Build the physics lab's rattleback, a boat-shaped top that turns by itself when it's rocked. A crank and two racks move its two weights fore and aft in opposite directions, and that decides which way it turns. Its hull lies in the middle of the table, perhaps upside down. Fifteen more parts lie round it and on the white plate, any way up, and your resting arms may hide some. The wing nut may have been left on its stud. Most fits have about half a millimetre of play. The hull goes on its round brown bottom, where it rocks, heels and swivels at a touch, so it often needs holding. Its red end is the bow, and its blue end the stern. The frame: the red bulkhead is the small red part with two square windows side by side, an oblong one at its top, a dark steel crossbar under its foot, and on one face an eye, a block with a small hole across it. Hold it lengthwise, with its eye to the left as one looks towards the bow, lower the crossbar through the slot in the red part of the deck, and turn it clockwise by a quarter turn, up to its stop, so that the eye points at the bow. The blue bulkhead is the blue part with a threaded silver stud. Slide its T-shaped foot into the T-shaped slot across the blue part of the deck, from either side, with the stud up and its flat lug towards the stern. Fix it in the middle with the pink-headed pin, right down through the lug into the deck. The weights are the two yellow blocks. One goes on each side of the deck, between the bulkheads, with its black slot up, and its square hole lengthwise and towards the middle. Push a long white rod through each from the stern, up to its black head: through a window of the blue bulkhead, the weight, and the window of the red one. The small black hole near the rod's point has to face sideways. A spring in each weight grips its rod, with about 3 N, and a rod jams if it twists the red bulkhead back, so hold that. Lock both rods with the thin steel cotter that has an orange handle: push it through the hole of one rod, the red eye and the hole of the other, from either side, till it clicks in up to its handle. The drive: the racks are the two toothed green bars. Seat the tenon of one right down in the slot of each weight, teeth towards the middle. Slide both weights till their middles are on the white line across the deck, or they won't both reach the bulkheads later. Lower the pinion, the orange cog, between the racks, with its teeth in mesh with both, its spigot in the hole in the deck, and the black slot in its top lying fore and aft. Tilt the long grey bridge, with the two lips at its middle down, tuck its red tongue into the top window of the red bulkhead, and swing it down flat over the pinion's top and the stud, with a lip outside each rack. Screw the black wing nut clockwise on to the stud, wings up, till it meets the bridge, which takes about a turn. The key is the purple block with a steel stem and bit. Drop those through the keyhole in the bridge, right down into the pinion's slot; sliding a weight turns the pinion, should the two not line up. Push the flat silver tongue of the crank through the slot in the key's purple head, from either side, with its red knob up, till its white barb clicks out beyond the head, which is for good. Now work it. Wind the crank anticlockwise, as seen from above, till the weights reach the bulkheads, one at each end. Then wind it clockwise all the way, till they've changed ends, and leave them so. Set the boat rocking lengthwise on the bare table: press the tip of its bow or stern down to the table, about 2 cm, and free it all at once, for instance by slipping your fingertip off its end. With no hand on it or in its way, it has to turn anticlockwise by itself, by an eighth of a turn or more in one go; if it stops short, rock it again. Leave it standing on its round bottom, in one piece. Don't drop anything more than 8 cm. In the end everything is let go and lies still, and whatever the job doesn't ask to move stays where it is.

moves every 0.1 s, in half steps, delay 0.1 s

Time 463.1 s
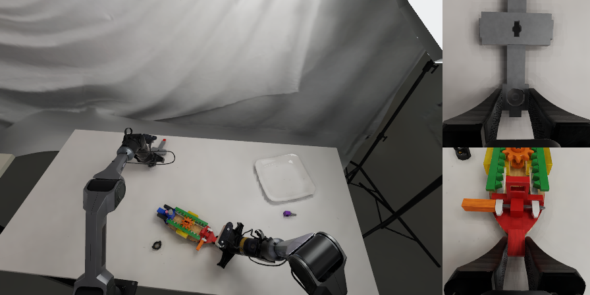C551 R503726320435569532545501589018 L426727410507596525597499477030

L524432477497524504490
L535430472501538506490
L542436464502544508490
L543450452499546507490
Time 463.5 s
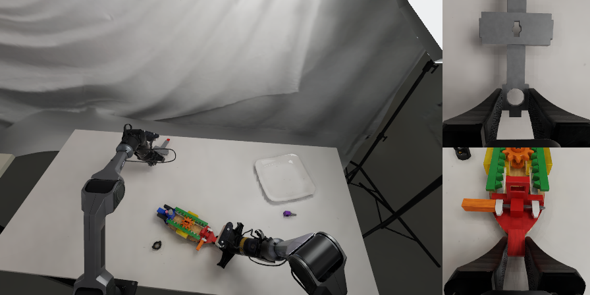C551 R503726320435569532545501589018 L430719406508597522594501465030

L543458448497546508490
L540462445496548506490
L538460446496548506490
L536462442498548505490
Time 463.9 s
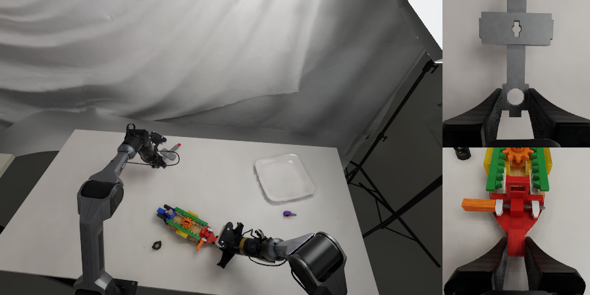C551 R503726320435569532545501589018 L437713398509598519581503442030

L535462440498548505490
L534466439498548505490
L532466438498548505490
L531468436498546505490
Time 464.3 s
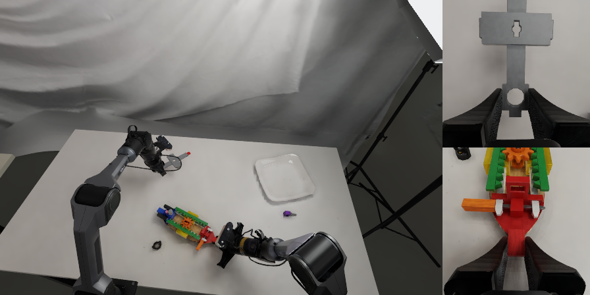C551 R503726320435569532545501589018 L443708388511598515563505422030

L528470435498546505490
L525472432498548505490
L522474431498548505490
L520480432498548505490
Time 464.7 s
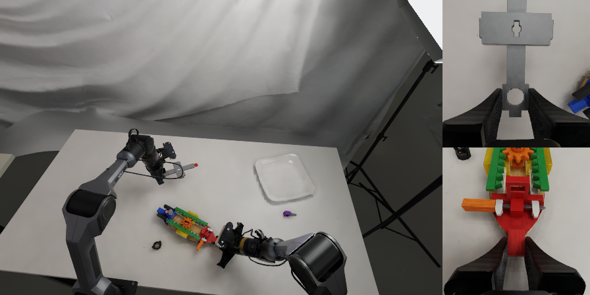C551 R503726320435569532545501589018 L447704378512599511540506409030

L518484433497548504490
L514490433495548504490
L509492433496546506490
L507494432496546506490
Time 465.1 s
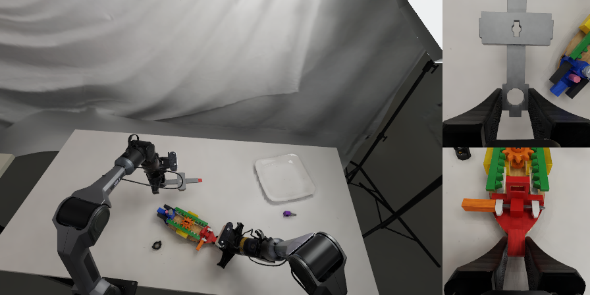C551 R503726320435569532545501589018 L450702368512599507515505401030

L505496433496548506490
L501498435495548507490
L499500434494548505490
L497500435494548505490
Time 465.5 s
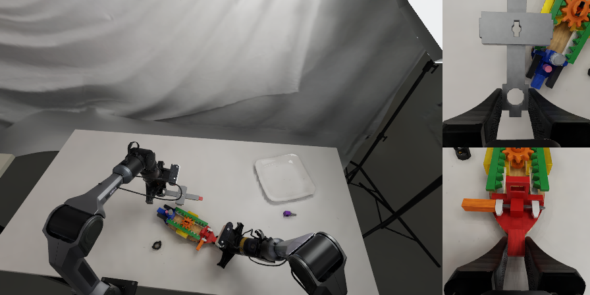C551 R503726320435569532545501589018 L452702357511599502489504401030

L494500438495544504490
L497500453495534504490
L501506466497522504490
L504510476499514503490
